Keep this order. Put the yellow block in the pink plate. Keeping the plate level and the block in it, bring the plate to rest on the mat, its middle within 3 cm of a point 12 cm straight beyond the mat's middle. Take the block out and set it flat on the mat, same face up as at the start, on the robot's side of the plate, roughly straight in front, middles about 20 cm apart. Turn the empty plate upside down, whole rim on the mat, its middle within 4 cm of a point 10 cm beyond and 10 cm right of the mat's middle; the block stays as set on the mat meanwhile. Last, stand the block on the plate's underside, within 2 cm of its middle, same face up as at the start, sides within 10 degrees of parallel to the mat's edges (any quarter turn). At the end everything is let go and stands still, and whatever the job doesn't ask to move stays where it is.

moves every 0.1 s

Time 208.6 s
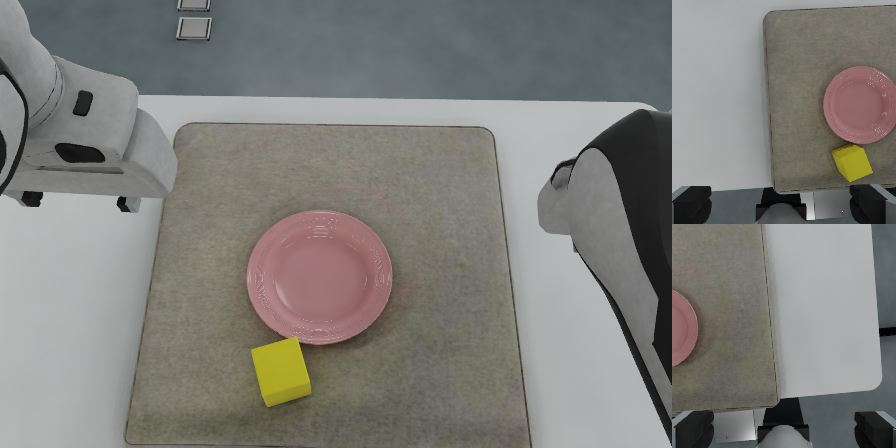C562 R568632311501600498599499488078e555574192 L441628322502600501600498492078e431575201

L507507496500498500500
L514514492500496500500
L522521489500496500500
L523522488501496500500
L523523488500495500500
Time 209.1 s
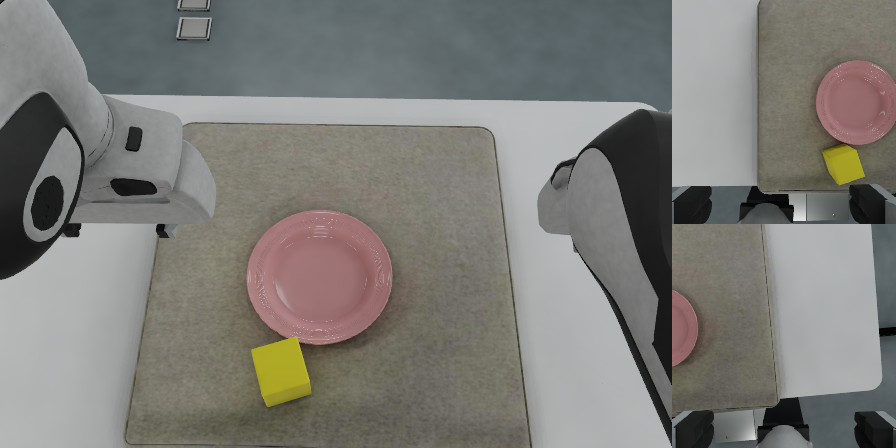C562 R568632311501600498599499488078e555574192 L449636317501600500600499499078e432577198

L523523488500495500500
L522523488500496500500
L522522489501496500500
L521523488501495500500
L522524489501495500500
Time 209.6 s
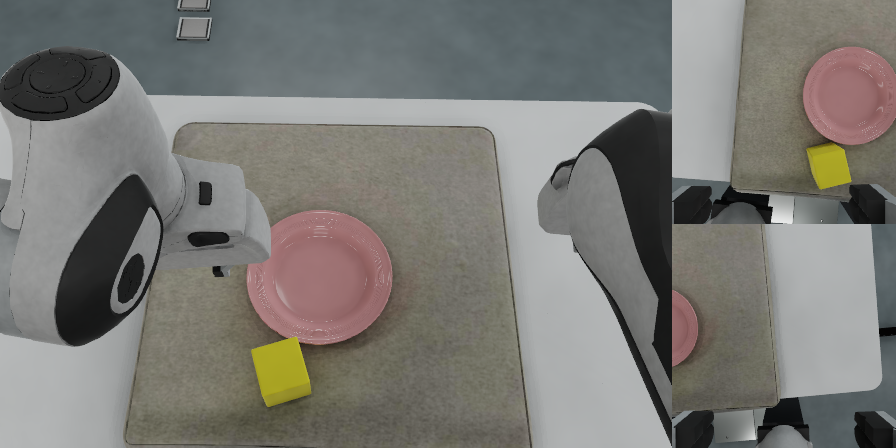C562 R568632311501600498599499488078e555574192 L460648311501600500600499508078e432579195

L521525489500495500500
L521525489500496500500
L520525490500496500500
L520526491500495500500
L519527491500495500500
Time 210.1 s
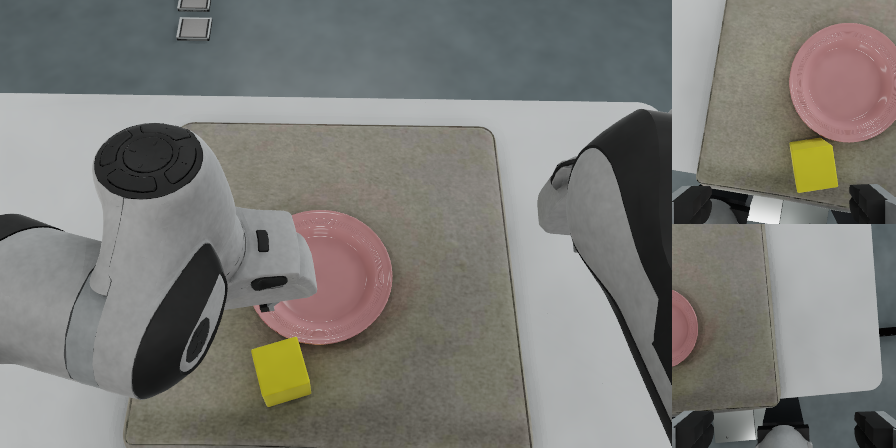C562 R568632311501600498599499488078e555574192 L471661306501600500599499516078e432578196

L519528491500496500500
L518528491500496500500
L517528492500496500500
L510517496
L508515497501498500500
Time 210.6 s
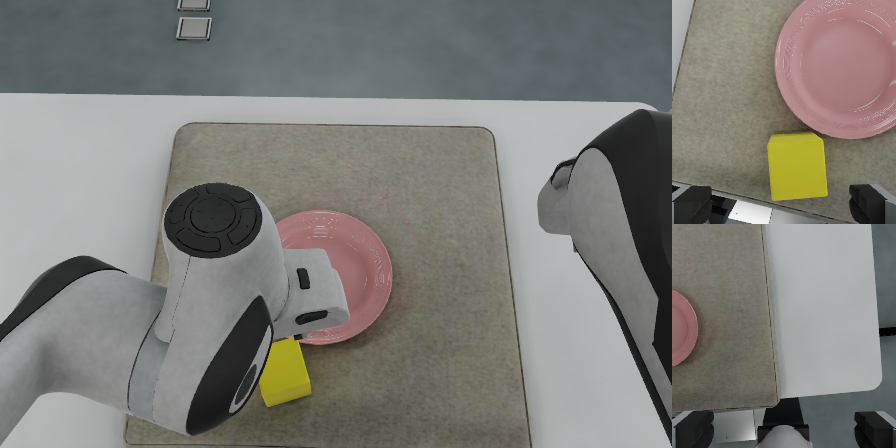C562 R568632311501600498599499488078e555574192 L478673302500600500598500522078e434575201

L507514497500497500500
L509519495500497500500
L507513497
L505509498501498500500
L504508498e507499503
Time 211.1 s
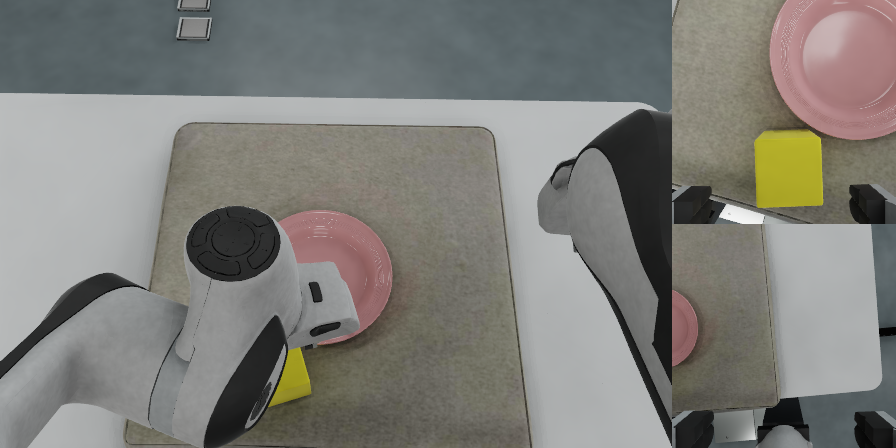C562 R568632311501600498599499488078e555574192 L481679301500600500596500526078e435573205

L504509499
L503508500500499500500
L503507500
L503507499500498500500
L503507498
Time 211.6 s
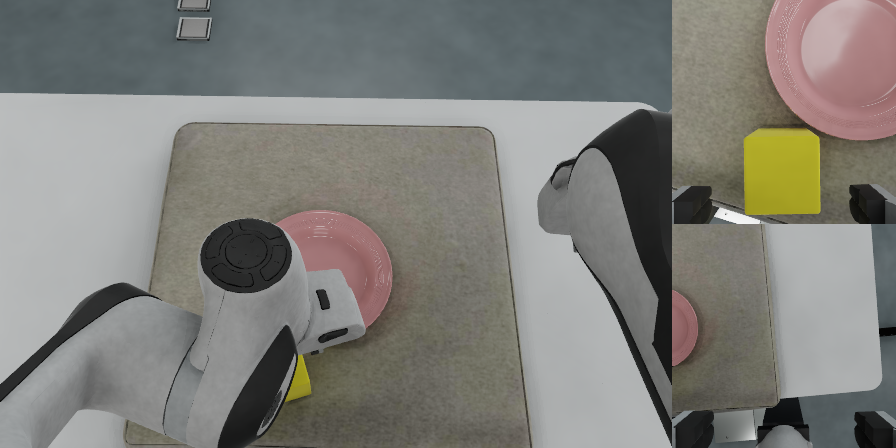C562 R568632311501600498599499488078e555574192 L482683300500600500596500528078e437572207

L502505499
L501502500
hold
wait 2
L500508500
L500516499
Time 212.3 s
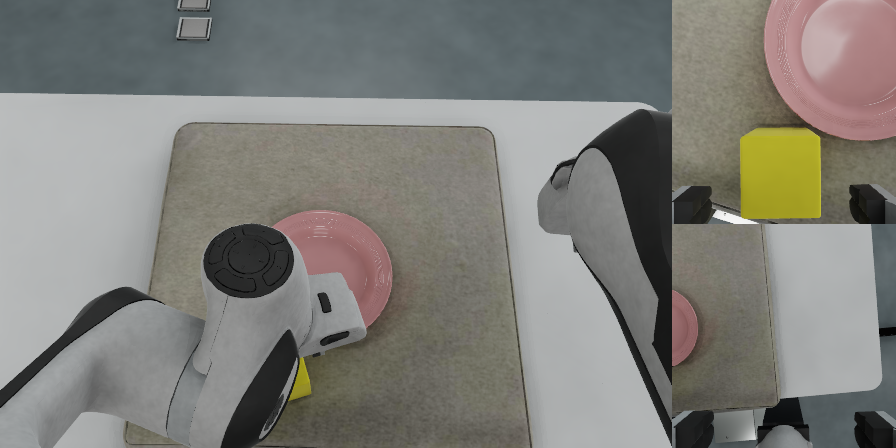C562 R568632311501600498599499488078e555574192 L482685300500600500596500529078e438571209

L500522499
L501519500
L500515500
L500511500
L500509500
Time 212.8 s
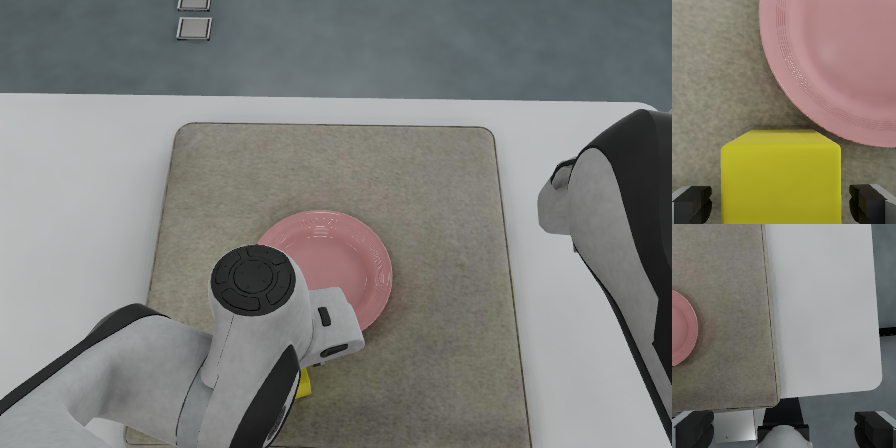C562 R568632311501600498599499488078e555574192 L482693299500600500596500529078e441569218

L501507501
L500508500
L500508500
L500508500
L500507500
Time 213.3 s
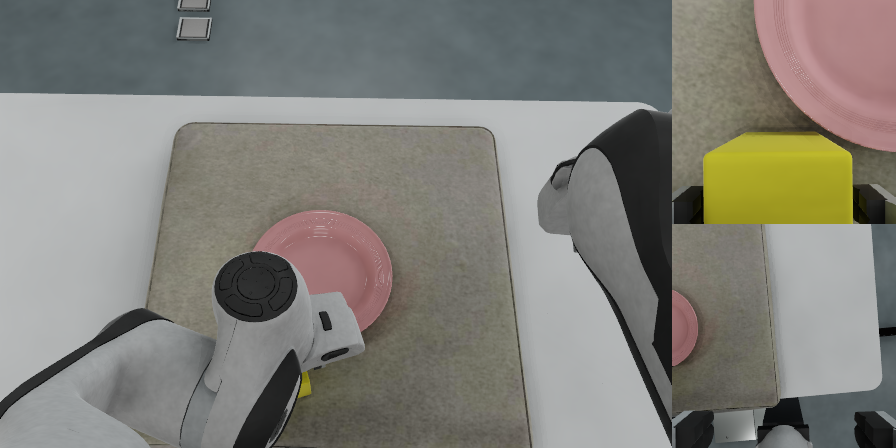C562 R568632311501600498599499488078e555574192 L483697299500600500596500529078e443568223

L500505500500500500495
L500502500500500500495
L500500500500500500491e505501497
L500500500500500500491e505501497
L500500500500501500495
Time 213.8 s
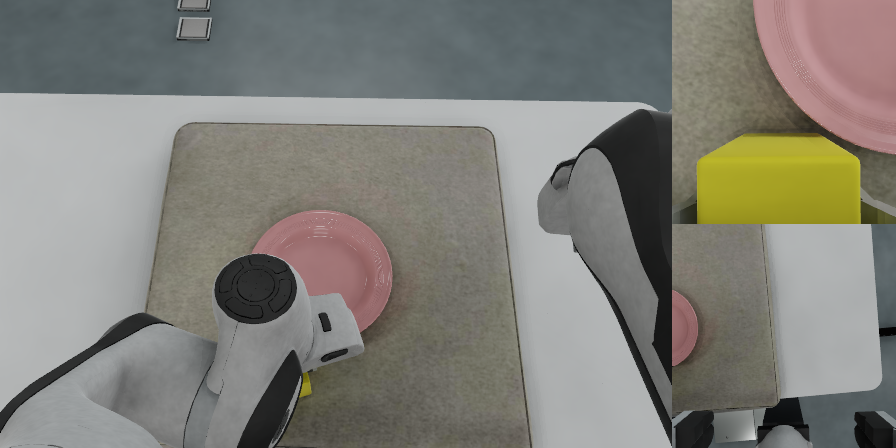C562 R568632311501600498599499488078e555574192 L483698299500600500596500529059e444568223

L500500500500501500491
L500500500500500500491
L500500500500500500491
L500500500500500500491
L500500500500500500495
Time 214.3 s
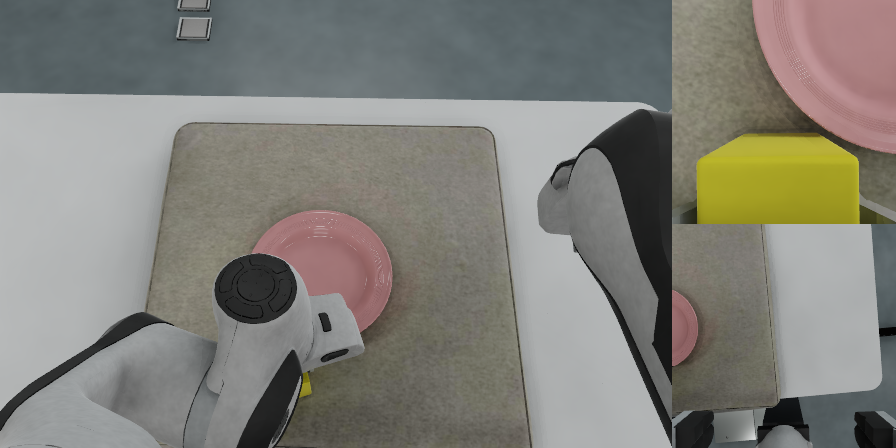C562 R568632311501600498599499488078e555574192 L483697299500600500596500528049e444568222

L500500500500500500491
R497507503501493501500 L500491500500492500495
R493515507503485503500 L500481500500485500495
R491521510504482504500 L501473503500483500495
R492522510503483504500 L502473505500482500506
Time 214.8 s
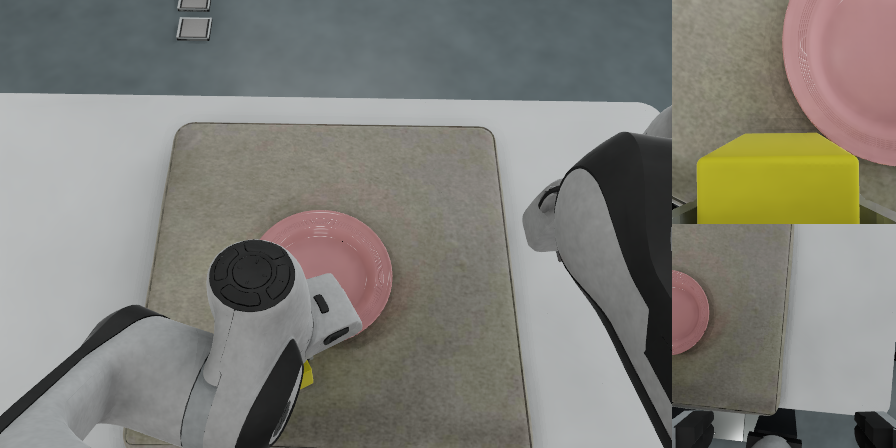C562 R565638313497600501600502509078e558574193 L483690300500600500588499548049e443570214

R492519510503483503500 L504481514499482500500
R491519510503483503500 L507486520499483500500
R491520509504483504500 L509494524500483501500
R492521509503483504500 L510499525500482501500
R492520510503483504500 L509501526500482501500
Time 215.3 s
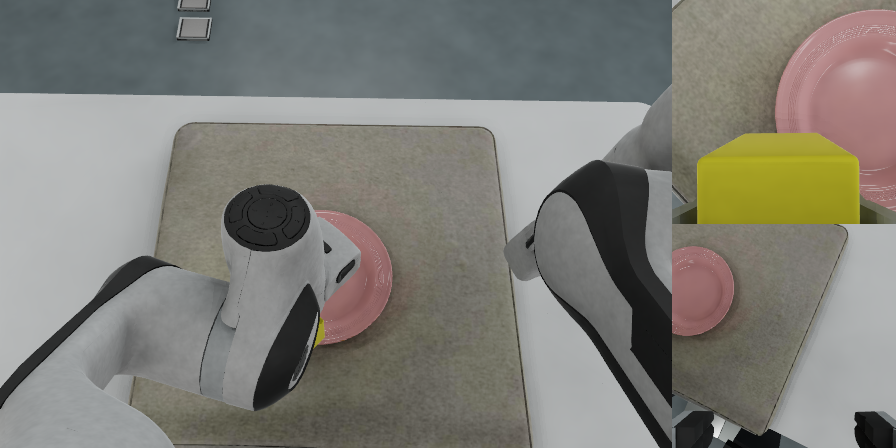C562 R561648317491599505591507540078e564572197 L486685311500600500567500574049e448569219

R491520510503483503500 L509501527500483500500
R491520510504483504500 L509500527500483500500
R492520509504483504500 L510501525500482501500
R492520510503483504500 L510501526500482501500
R491520510503483503500 L510501527500483501500
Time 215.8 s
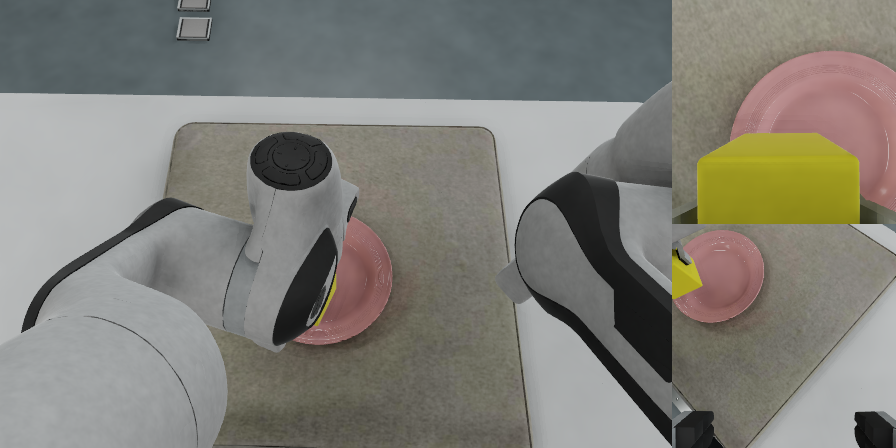C562 R557657321483598506576508565078e568570204 L490685323500600500542500591049e451567233

R491520510503483504500 L509503526500483500500
R491520509504483504500 L509505525501482500500
R492520509503483504500 L508512520501482500500
R491520510503483503500 L506517516500483501500
R495512507502490502500 L503512508500490500500
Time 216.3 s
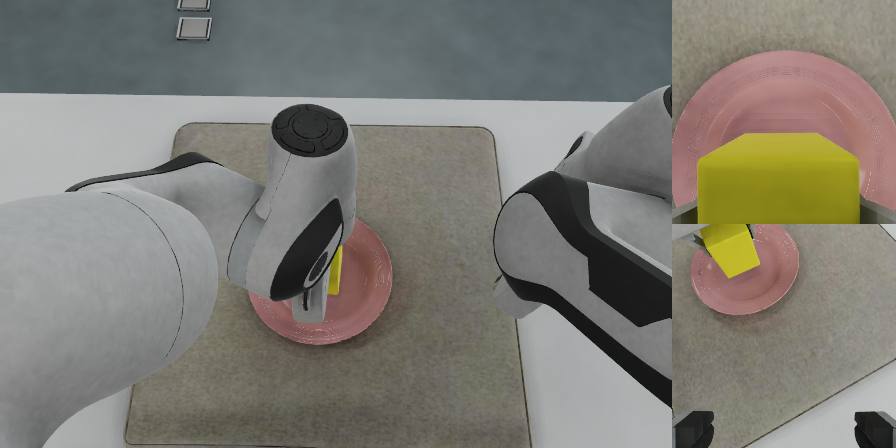C562 R552668326476597505550508586078e571567216 L494690334501600499509501600049e448567252

R496509507502492502500 L502503504
R496509505502490502500 L501498499
R494512506502490503500 L501500498
R497509505501494501500
R497505504501495501500
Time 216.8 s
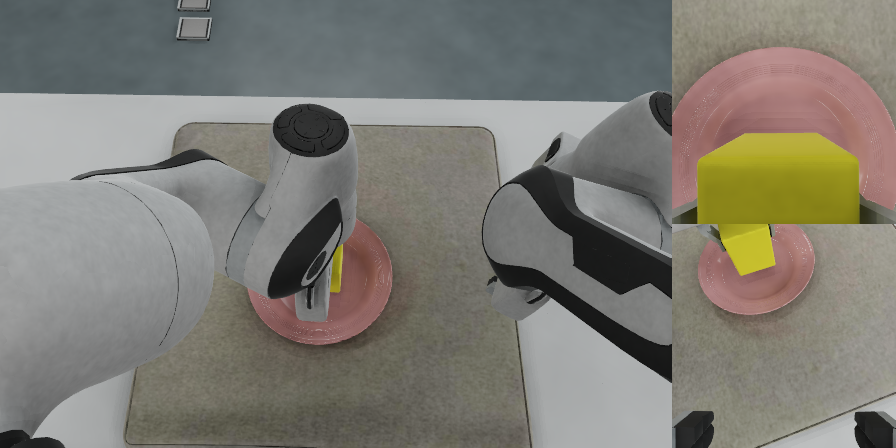C562 R549672328472596504537507593078e571567222 L494690334501600500508500600049e447567254

R498505503501494501500
R497507504501494502500
R498507505501494502500
R497506504501494501500
R497506504501495501500
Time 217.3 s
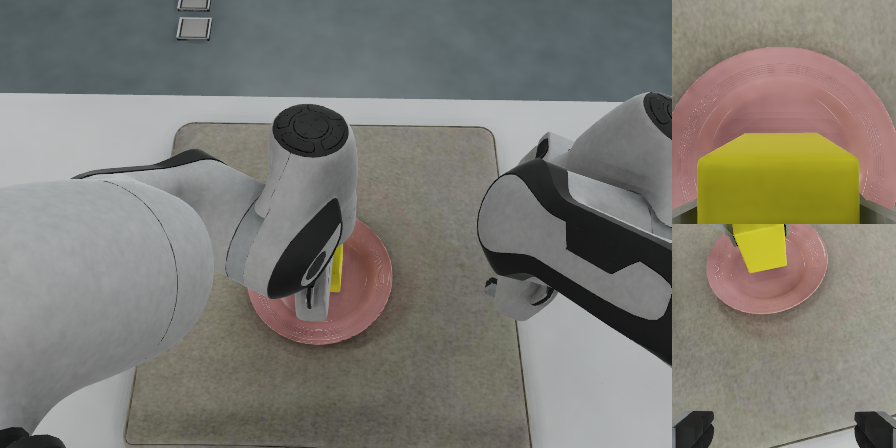C562 R548675329470595502526506596078e571566226 L494690335501600500508500600049e447567254

R498504503
R500501502
hold
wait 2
L499504500
L499507500
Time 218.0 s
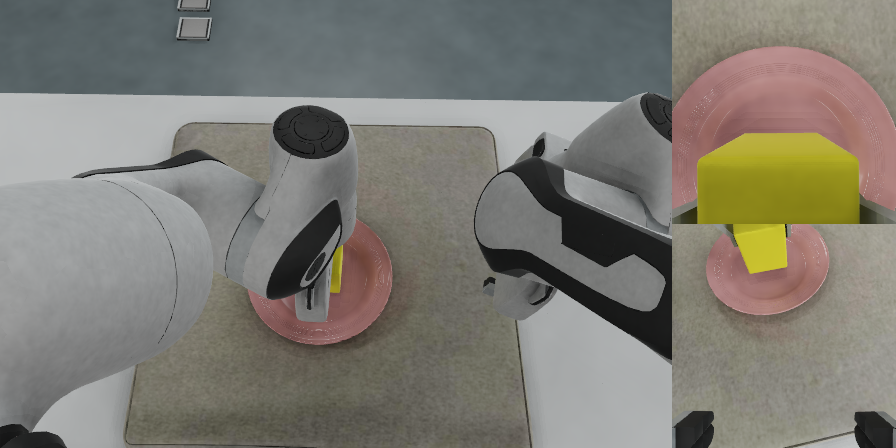C562 R548675330469595503525505597078e570566227 L494691334501600500508500600049e446568255

L499508500
L499507501
L499506500
L500507500
L499506500
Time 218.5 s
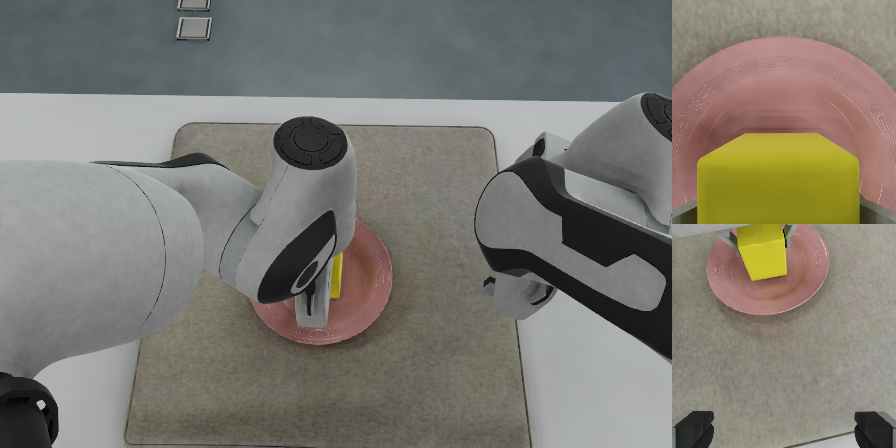C562 R548675330469595503525506597078e570566227 L494695334501600500508500600049e444568260

L499503501500500501529
L499501501500500501529
L500500501500500500519
hold
hold
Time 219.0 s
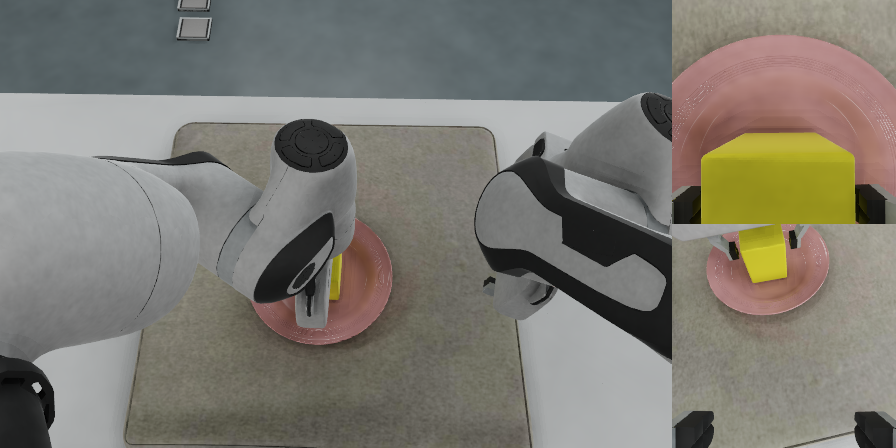C562 R548675330469595503525506597078e570566227 L494695334500600500508500600078e443568260

hold
R496504500501499502500 L492495501499500496500
R491507501502497503500 L483490501499500492500
R486511502502497504500 L473486502500500489500
R484514503502497504500 L473486500500501490500
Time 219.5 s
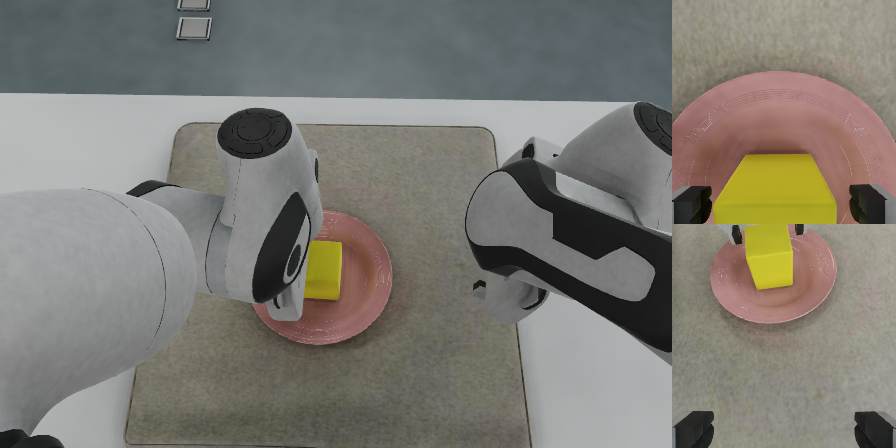C562 R544678330465594503521505598078e570566229 L487691335511599499508500600078e447567252

R483514503502497504500 L474486501499501489500
R484514502502498504500 L473486502498500489500
R483513502502498504500 L472487501499500489500
R483513502502497504500 L473488500499501490500
R484514503502497504500 L473489501499500490500
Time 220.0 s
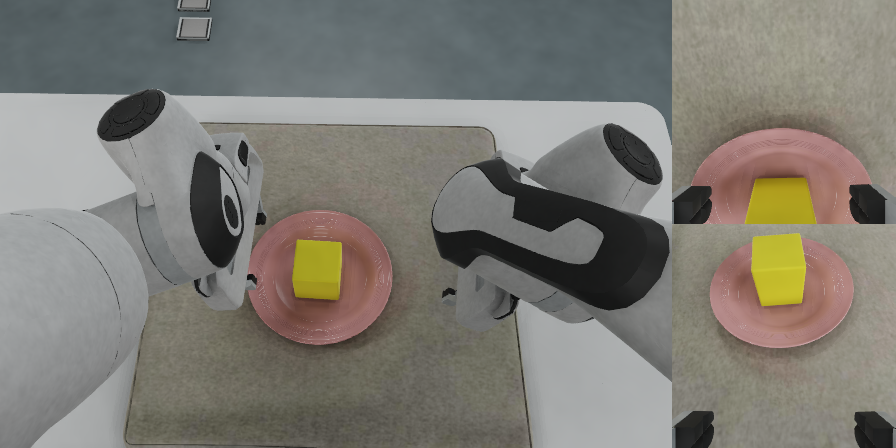C562 R535684330458591503515503599078e567566236 L472685336530595497508500600078e448566243

R485513503502498504500 L473490502499500490500
R491508503 L483494501500500494500
R492507502501499501500 L486495500500500495500
R492507502501498502500 L488494500499500495500
R490509501501498502500 L483494501499500494500
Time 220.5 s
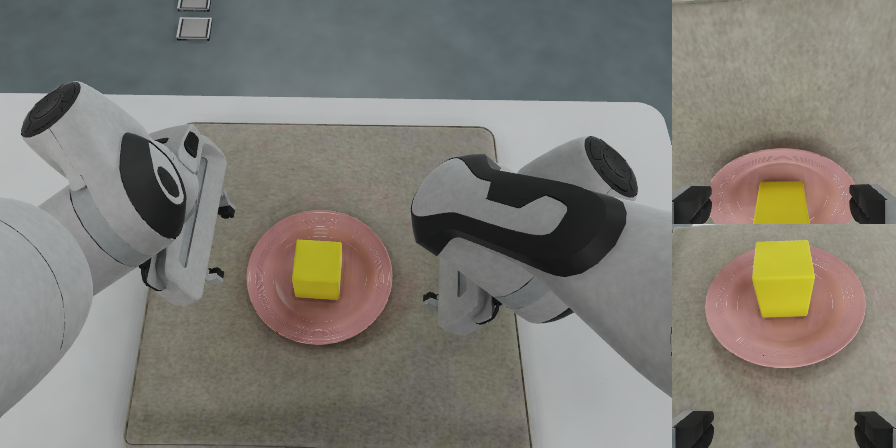C562 R529688331454588503511502599078e563566241 L463682337541591497508500600078e446566242

R493507502 L487496501499501496500
R496504502501500501500 L493497500500501496500
R497504501501499502500 L494497501500500496500
R497505501 L492497501500500496500
R496504501501499501500 L493497501499500497500
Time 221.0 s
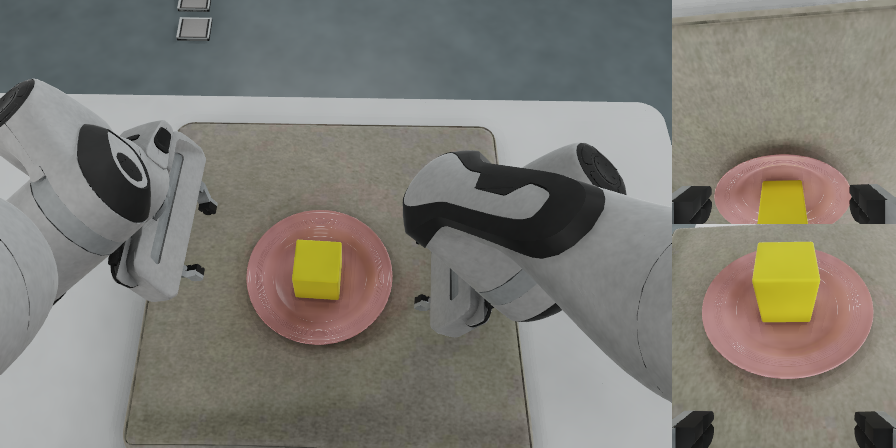C562 R527690331451587504509501600078e560567244 L458680337547588496508500600078e445566242

R496503501 L494497501499500497500
R497504500 L493498501500500497500
R498504501500500500500 L494499500
R499503501 L498499500
hold
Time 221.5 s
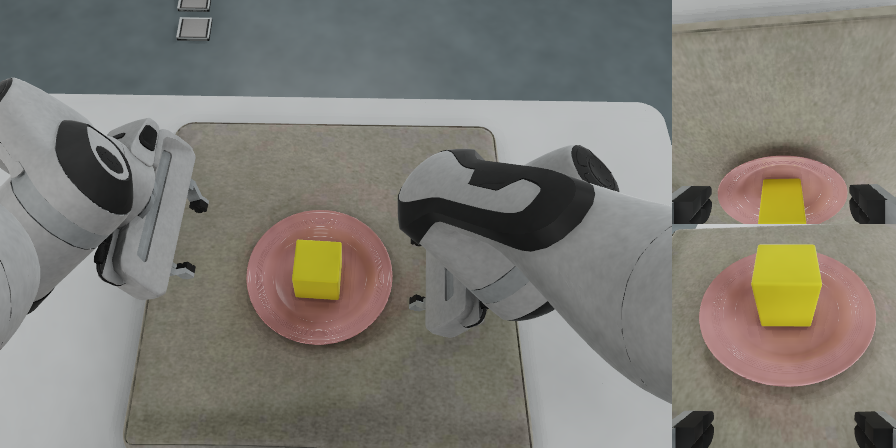C562 R525691331450587504508500600078e559567245 L456679338550587496508500600078e444566243

hold
hold
R499505501 L505509499
R497508502 L509517499
R494513503 L513526499
R491514503 L514528499
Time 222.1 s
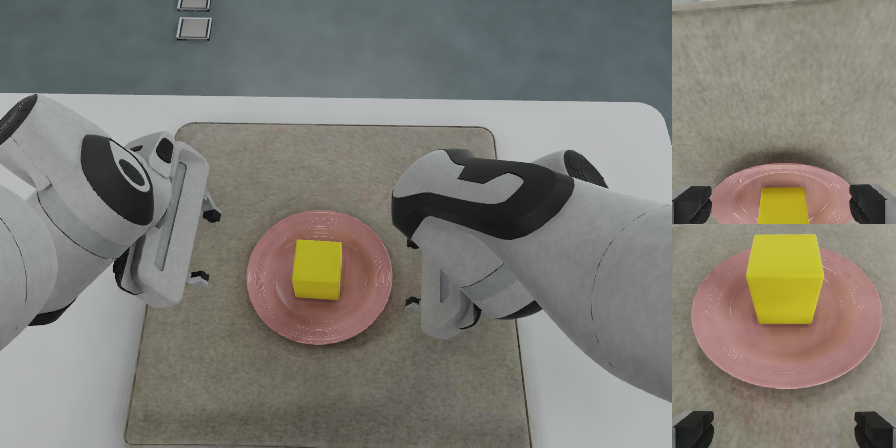C562 R524694332450587504508501600078e555568249 L460686337550587495509500600078e442566248

R491515502 L514528499
R491515502 L514528499
R492514502 L514527500
R493512502 L514525500
R496507502 L510516501
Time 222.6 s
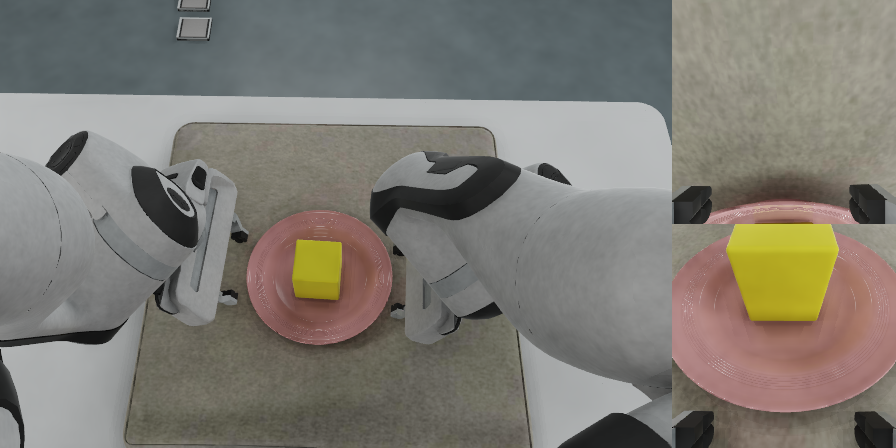C562 R520701333450587504508501600078e548570254 L467699336550587495509500600078e438568260

R497504501 L507512501
R497505501 L507511500
R495504500 L508510499
R494503501 L508504500
R495500501 L504498501
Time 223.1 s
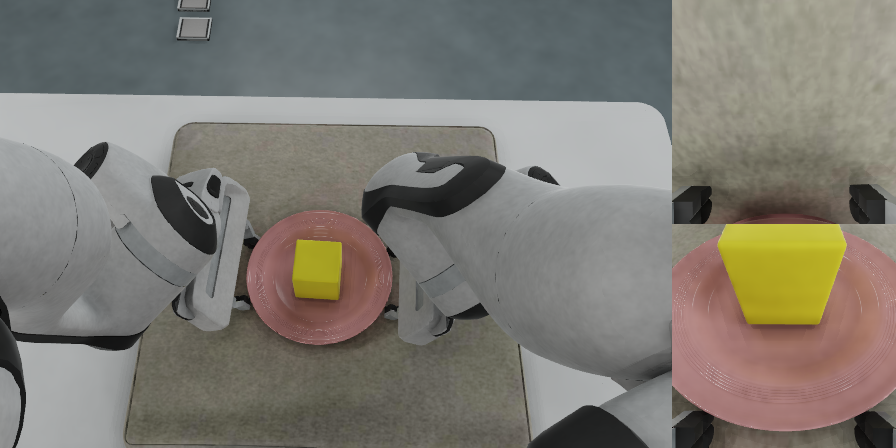C562 R518702333450587504508500600078e546570256 L470703336550587496509500600078e437569265

R497500501 L503499500
R498499500 L502498499
R498497500 L501497499
R499492500 L501492499
R499488500 L501489499
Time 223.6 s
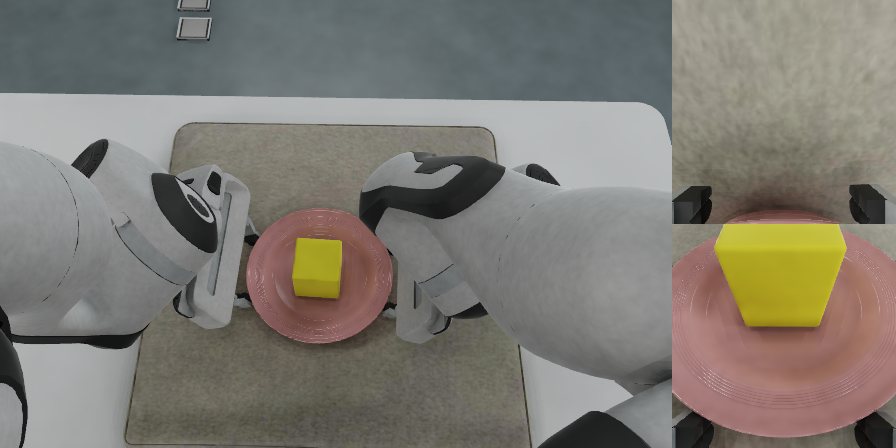C562 R518701333450587504508500600078e547570255 L471701336549587496508499600078e438569263

R499486499 L501488499
R499488499 L501489498
R499493499 L501494498
R499497500 L501498498
hold
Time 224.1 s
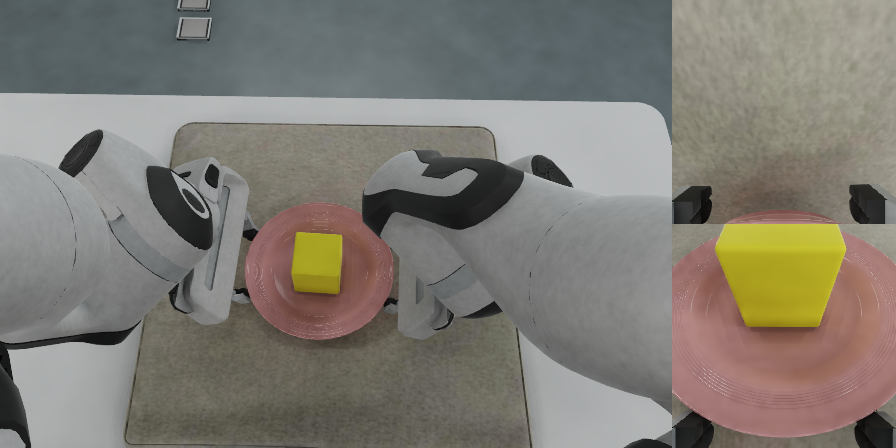C562 R518697333450587504508500600078e550569252 L471697336550587496508500600078e439568259

hold
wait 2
R500500507 L502500507
R501500515 L504500514
R503500526 L506500525
R504500531 L506500530
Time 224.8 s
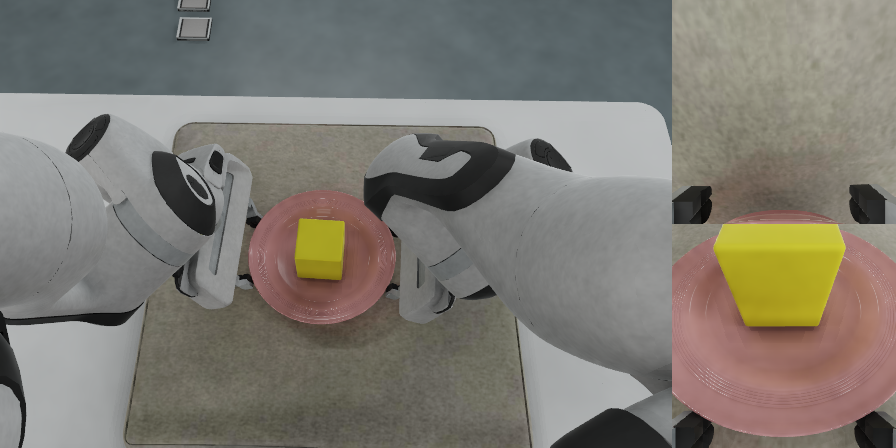C562 R519697340451587504509500600078e547570256 L472697343549587496508500600078e437569265

R504499534 L507500533
R504499533 L507500533
R505500533 L508500533
R505500534 L508500533
R505500533 L507500532
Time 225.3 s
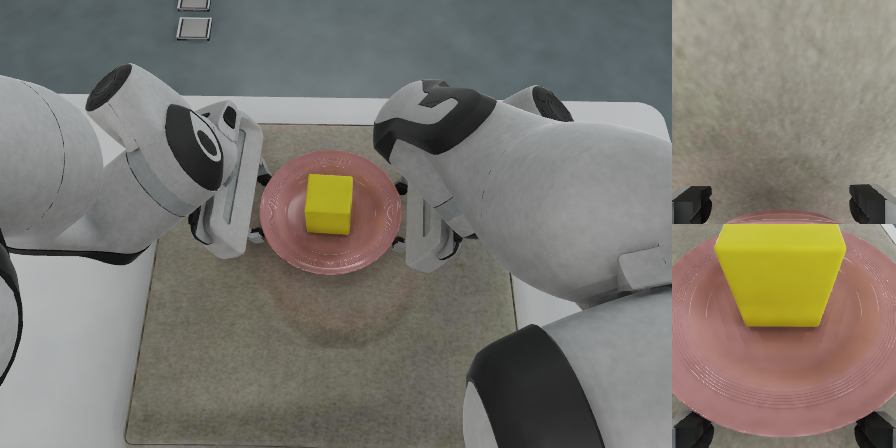C562 R522697355451587504509500600078e542575265 L474697359550587496508500600078e432574276

R503500529 L506500528
R502500520 L505500519
R501503516 L504502515
R501505514 L504505512
R501506514 L504506512
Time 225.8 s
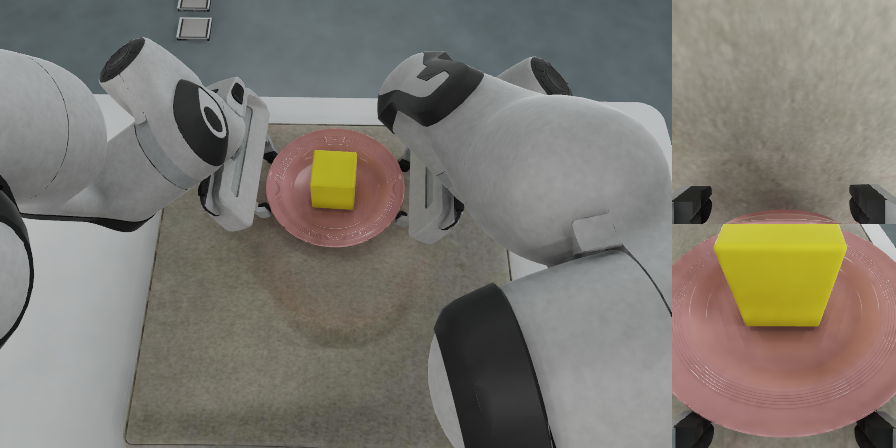C562 R523698366451587504508500600078e539580272 L476698369550587496508500600078e431578284

R500504510 L503505509
R498504505 L502505505
R498506502 L501506502
R499508502 L502508501
R499508503 L502507502
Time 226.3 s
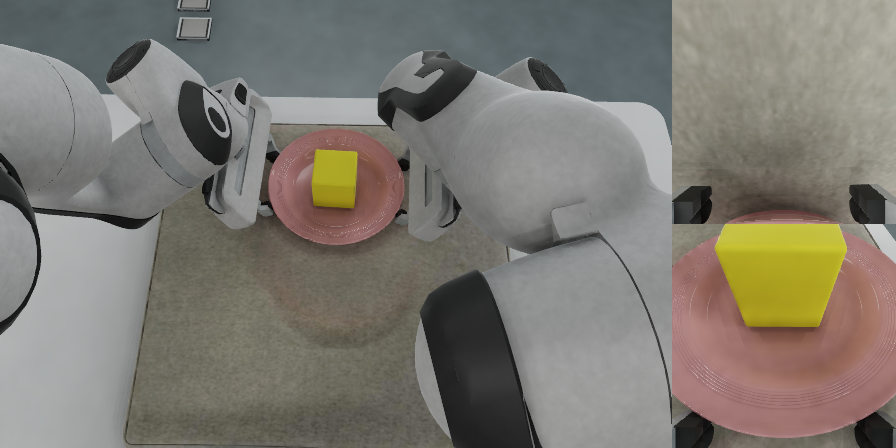C562 R524701368451587503508501600078e538582275 L477702372550587496508500600078e430581288

R499507503 L502506502
R498505503 L501505501
R498502502 L501502501
hold
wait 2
R507493500500500496500 L491495501500500502500
